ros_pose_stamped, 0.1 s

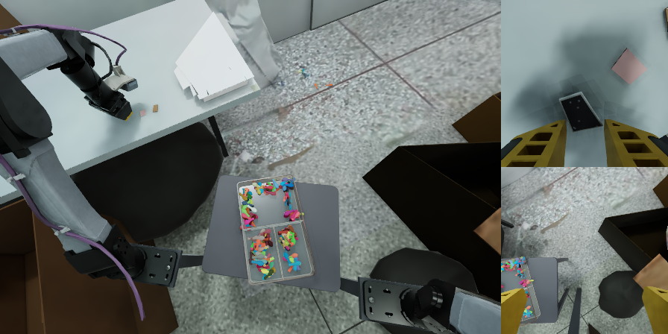R 278 -355 316, 49 -2 -87, 0 -100 2, 93. L 397 484 29, 0 2 -100, -31 -95 -2, 27. Camera 51 0 561, 37 11 -92, 13 -99 -7
right_pose: {position: {x: 0.2775, y: -0.3553, z: 0.3165}, orientation: {x: 0.968, y: 0.001, z: 0.251, w: 0.008}}
right_gripper: {position: 0.0930}
left_pose: {position: {x: 0.3974, y: 0.4842, z: 0.0291}, orientation: {x: -0.988, y: 0.156, z: -0.001, w: 0.008}}
left_gripper: {position: 0.0270}

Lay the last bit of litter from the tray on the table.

right_pose: {position: {x: 0.2775, y: -0.3555, z: 0.3166}, orientation: {x: 0.968, y: 0.001, z: 0.251, w: 0.009}}
left_pose: {position: {x: 0.3970, y: 0.4864, z: 0.0183}, orientation: {x: -0.987, y: 0.159, z: 0.001, w: 0.000}}
left_gripper: {position: 0.0212}
